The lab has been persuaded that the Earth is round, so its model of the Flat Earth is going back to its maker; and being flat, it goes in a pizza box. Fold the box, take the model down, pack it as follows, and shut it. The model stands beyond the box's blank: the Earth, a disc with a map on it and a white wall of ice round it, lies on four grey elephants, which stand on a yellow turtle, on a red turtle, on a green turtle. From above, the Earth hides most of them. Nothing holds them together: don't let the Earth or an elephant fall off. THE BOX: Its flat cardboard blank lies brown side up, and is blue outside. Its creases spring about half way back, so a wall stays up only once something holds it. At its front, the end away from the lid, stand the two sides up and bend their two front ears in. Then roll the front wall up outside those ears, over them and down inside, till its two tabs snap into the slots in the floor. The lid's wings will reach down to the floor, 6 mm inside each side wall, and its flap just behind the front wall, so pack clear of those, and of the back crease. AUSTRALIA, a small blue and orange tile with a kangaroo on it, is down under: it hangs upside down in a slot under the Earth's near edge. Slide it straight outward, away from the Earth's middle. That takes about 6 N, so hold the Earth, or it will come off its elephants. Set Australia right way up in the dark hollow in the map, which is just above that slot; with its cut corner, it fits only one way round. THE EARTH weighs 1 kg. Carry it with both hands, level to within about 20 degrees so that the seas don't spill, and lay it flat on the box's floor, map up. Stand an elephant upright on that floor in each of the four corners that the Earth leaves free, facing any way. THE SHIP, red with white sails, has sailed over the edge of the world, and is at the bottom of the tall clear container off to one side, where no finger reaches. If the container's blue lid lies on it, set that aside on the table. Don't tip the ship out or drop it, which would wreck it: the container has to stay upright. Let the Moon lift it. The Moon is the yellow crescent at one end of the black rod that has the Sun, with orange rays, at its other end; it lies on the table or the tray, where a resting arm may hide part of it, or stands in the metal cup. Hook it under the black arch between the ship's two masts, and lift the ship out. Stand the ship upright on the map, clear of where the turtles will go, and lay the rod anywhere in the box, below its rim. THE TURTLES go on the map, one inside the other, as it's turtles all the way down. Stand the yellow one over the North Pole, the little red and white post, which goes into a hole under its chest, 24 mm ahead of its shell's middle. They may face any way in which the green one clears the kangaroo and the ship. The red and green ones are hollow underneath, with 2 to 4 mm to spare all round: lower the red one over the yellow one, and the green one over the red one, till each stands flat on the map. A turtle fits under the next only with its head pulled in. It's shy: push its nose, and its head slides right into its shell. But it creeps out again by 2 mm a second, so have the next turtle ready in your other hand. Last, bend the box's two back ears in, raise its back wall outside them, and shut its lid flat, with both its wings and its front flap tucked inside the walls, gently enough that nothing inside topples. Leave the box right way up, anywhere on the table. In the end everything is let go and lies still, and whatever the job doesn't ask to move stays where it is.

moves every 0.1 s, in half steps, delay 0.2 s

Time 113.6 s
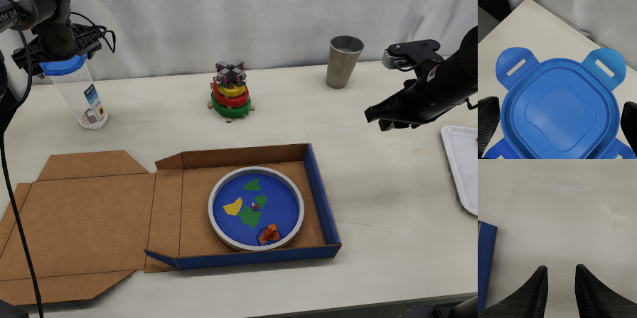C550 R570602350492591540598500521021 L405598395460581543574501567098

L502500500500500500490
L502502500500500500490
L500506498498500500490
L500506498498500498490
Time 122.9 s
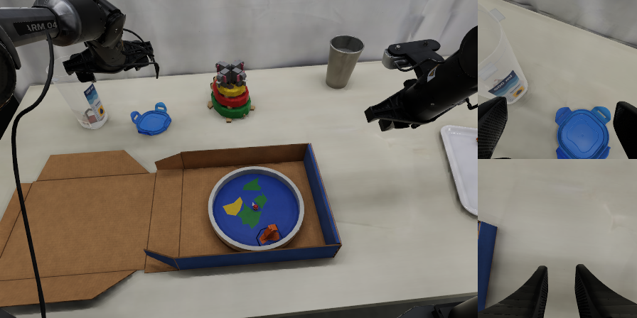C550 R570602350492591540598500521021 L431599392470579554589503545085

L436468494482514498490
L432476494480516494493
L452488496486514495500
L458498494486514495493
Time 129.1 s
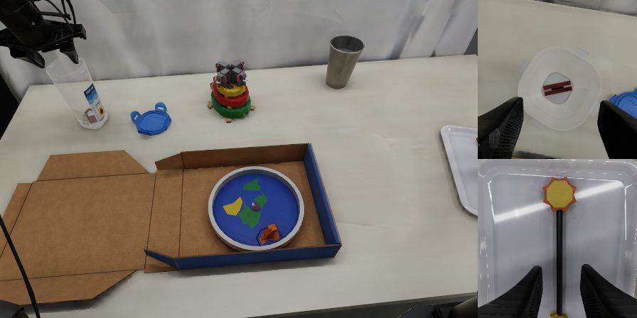C550 R644624353504598518599499484030 L406593390491592539598501521060

hold
hold
hold
hold
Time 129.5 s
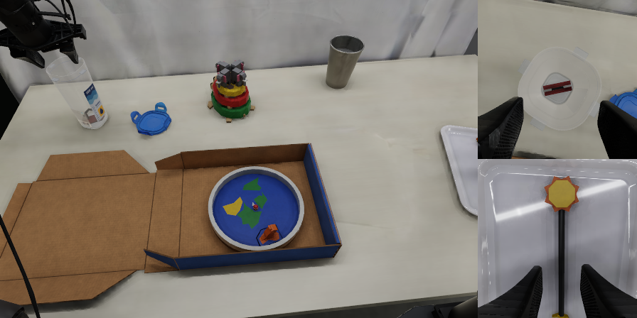C550 R644624354503598518599499484030 L406593390491592539598501521060

R501520494
R499540488
R499558484500502500495
R500568482500502500495
R501560488
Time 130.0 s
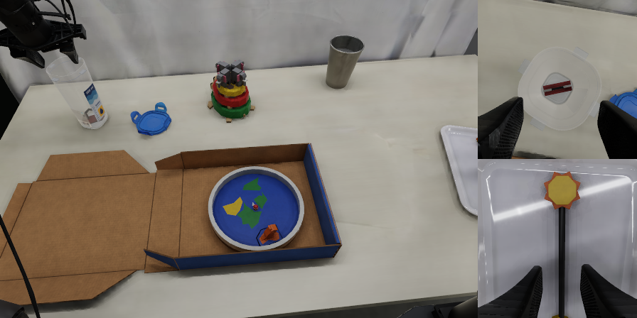C550 R643627352503598517599500484029 L406593390491592539598501521060

R503550492
R502540498
R502536498
R502524498
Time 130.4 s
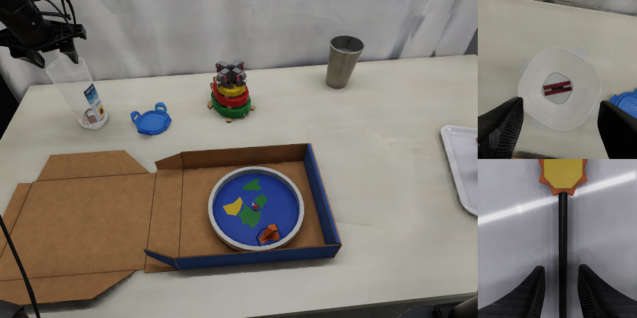C550 R643637350502599517599501483026 L406593390491592539598501521060

R502514498
R500506498
R500506498
R500506498
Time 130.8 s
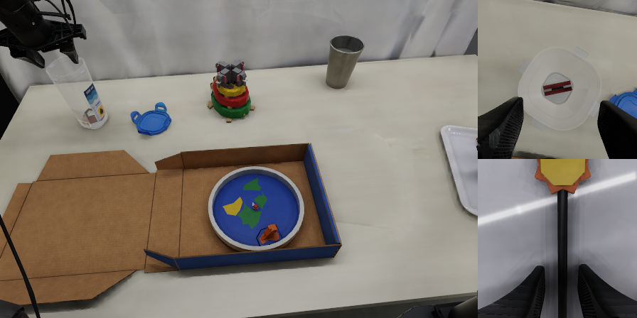C550 R643640351502598517599500483026 L406593390491592539598501521060

R500506498
R500506498500502498474
R500506498500500498474
R500506498500500500488
R498506498500500500494
R498504498500500500494
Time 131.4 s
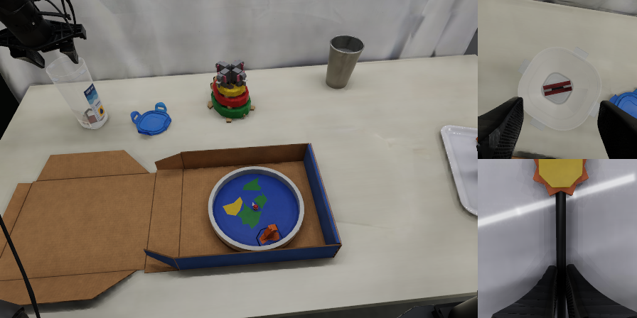C550 R644640351503598518599500483006 L406593390491592539598501521060

R498506496500500500494
R498484496
R498464496
R498444496
R498428498
R486428499500498502494
R474432502502496502494
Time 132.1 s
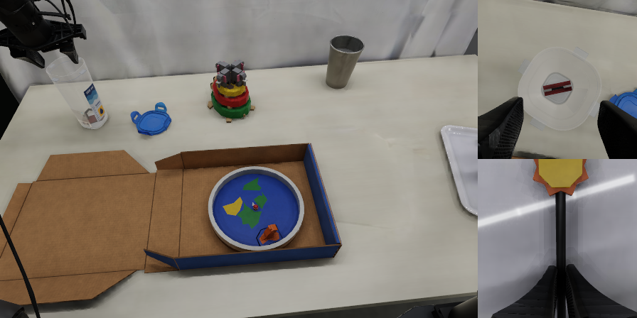C550 R643636350503598518599500483006 L406593390491592539598501521060

R454446500501492506494
R436460500503490508494
R420472497503486512494
R410476496505484514494
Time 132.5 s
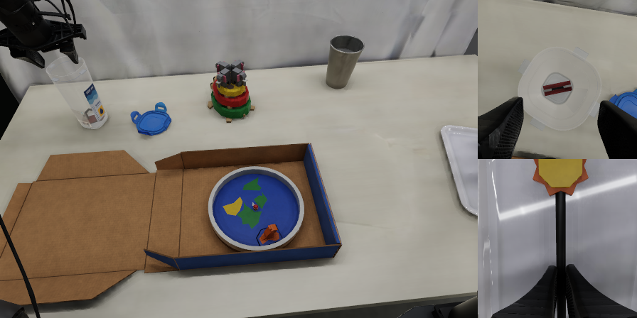C550 R640628350501598519599502485006 L406593390491592539598501521060

R414476498505484512494
R420476499505486512494
R424476499505486510494
R426476497505486510494
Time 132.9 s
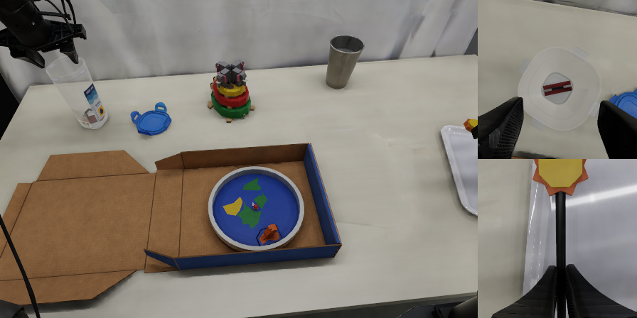C550 R627625349493598521599509491006 L406593390491592539598501521060

R420476497507484511494
R412474496507482513494
R408474496507480513494
R406474496509478515494
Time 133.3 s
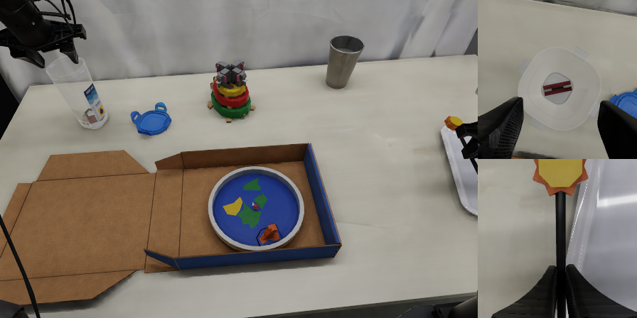C550 R616623349487596523599514499006 L406593390491592539598501521060

R406474496509478515494
R404474495509478515494
R404472495509476513494
R404472493509476513494
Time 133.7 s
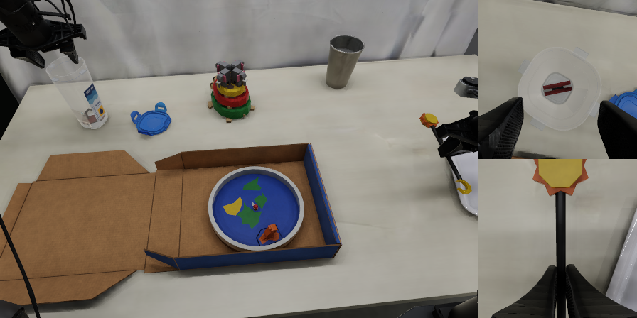C550 R602621348478594525597521509006 L406593390491592539598501521060

R406474494507476513494
R410474492507476515494
R414476492507476515494
R416476493507478513494
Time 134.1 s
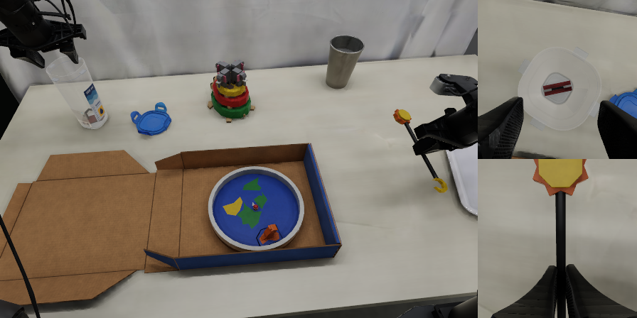C550 R588618348469592526594526521006 L406593390491592539598501521060

R418476493507478513494
R420474491507478513494
R422474491507478513494 L523496486501500494500
R422476491507478513494 L545492472501502488500
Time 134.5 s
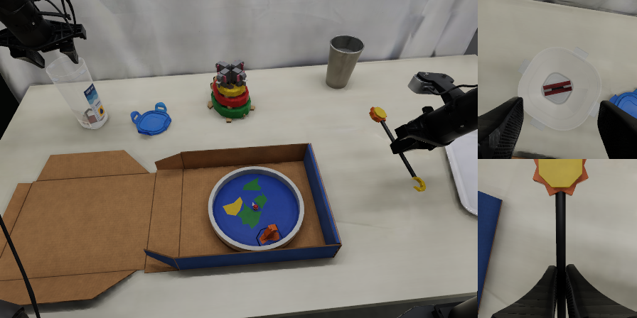C550 R576616347461589525590530532006 L406593390491592539598501521060

R422476491507476513494 L564486459500502482500
R420474491507476513494 L572480454502502480500
R417472489507476515494 L578478453502504478494
R413472488507474515494 L577480453502502478494
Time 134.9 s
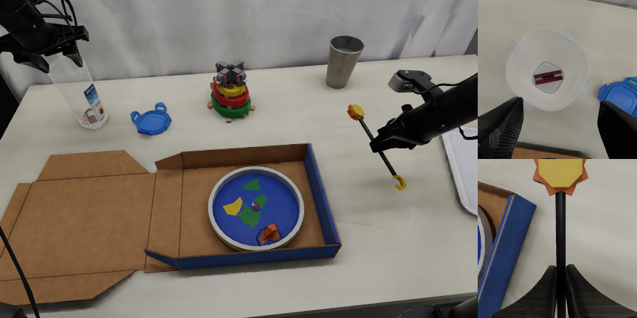C550 R565614347454586523584534543006 L411592386496592538598495521060

R409470488509474517494 L577480453502502478495
R405470490509472517494 L577480451504502478500
R404470491509472517494 L577480451504502478500
R404470491507472517494 L577480451504502478500
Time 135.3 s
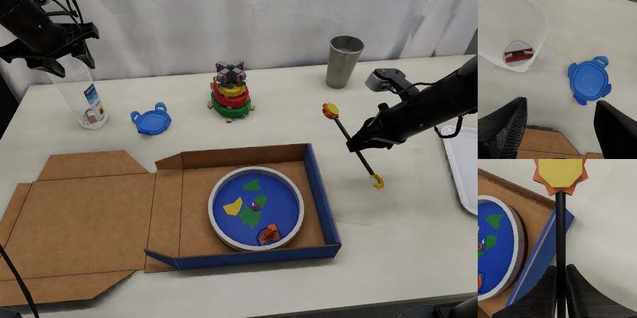C550 R553611346446581520576537553006 L423589378507592539596484521054

R404470491507472517494 L577480451504502478495
R404470491506472519494 L577482451504502480495
R402470491506474519494 L577482451504504480495
R402470491506474519494 L575482448504504480500
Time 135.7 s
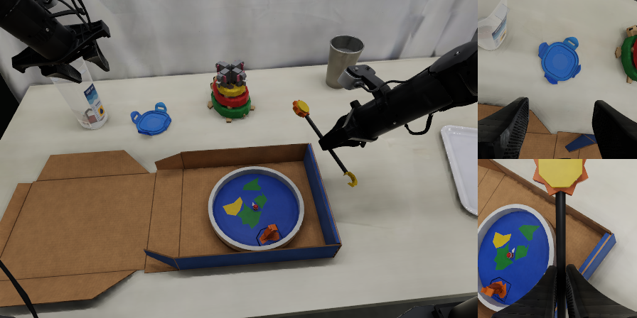C550 R539609345438577516565540564006 L434586370518589541594472520050

R403468489506474519494 L575482448502504478500
R405468490506474519494 L575482448504504478500
R405466488506476519494 L575480448504504480500
R405466488506476519494 L575480448504504480500
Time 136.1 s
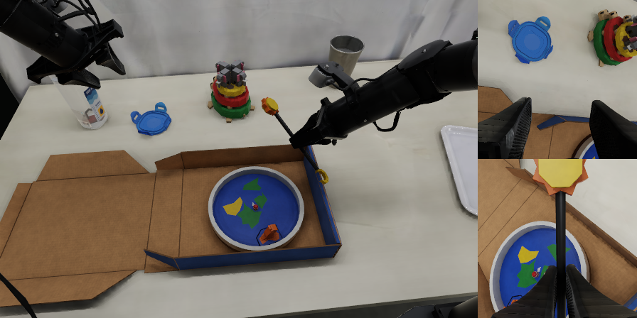C550 R525606344430571510554542573007 L445583363528586542590461519047

R405466488508476521494 L573482448504506480494
R405466488508476521494 L571484450504504480494
R403466485508478521494 L567484452502504480495
R405464486506478521494 L564484454502506482500
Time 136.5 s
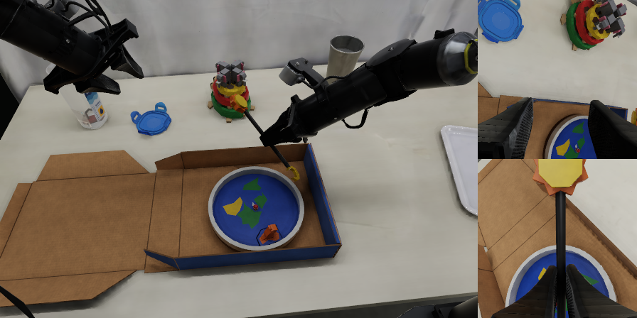C550 R511604343424565505542543580007 L456580355538582544586452516043

R433470488505484516494 L545490468501504488500
R441470489505486514494 L539492469501504490500
R445472487505486514494 L535492471501504490500
R441470487505486514494 L535492471501504490500
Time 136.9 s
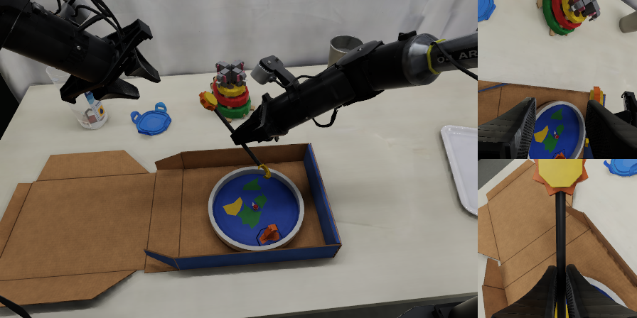C550 R499602343419559501533543584007 L464578349545578544582445513040

R451472488503488512494 L530494475501504492500
R459474488503488512494 L520498484
R465474489503490512494 L513500489
R467476487503490510494 L509500491
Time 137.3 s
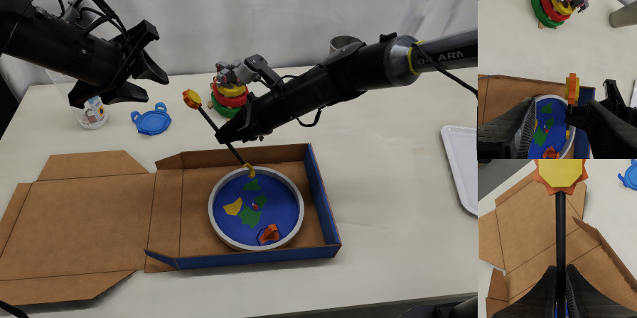C550 R492600342417556499528543586007 L469576346549575544580441512040

R467474487503490510494 L507500491
R469474487503490510494 L507500491
R469476487501490510494 L507502491
R471476487501490510494 L505502492
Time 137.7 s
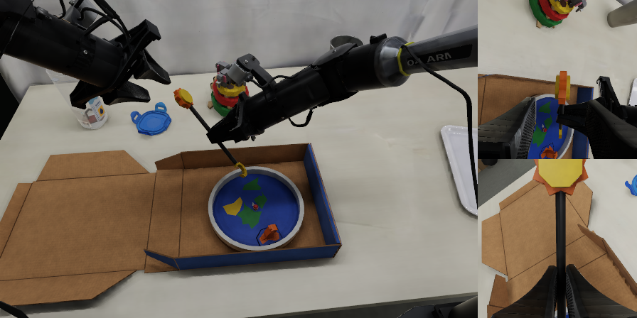C550 R488600342415553498525543587007 L469576346549575544579440512040

R475476486501492508494 L502500496
R481476486501492508494 L502500498
R485478489501492506494
R489478491501494506494
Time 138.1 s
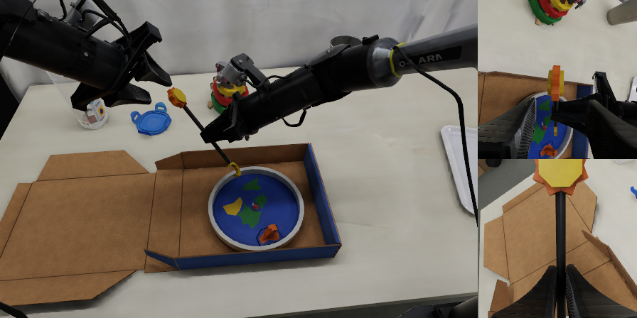C550 R486599342415552497523543587007 L470576345550575544579440512040

R489480489501494506494
R489480489501494506494
R491482489501494506494
R493484493500496504494
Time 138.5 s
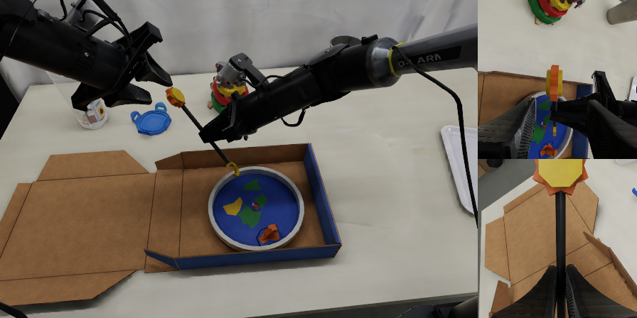C550 R485599341414551496522543588007 L470576345550575544579440511040

R496490496
R498494500
hold
hold
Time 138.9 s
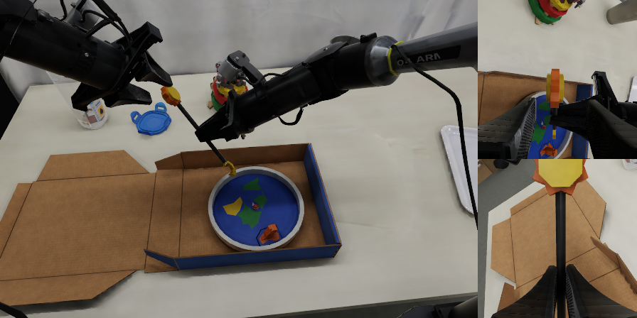C550 R484597340413550494519543588007 L470576345550575544579440511040

L505512509500498498494
L511522515500498498494
L512528519
L510530519
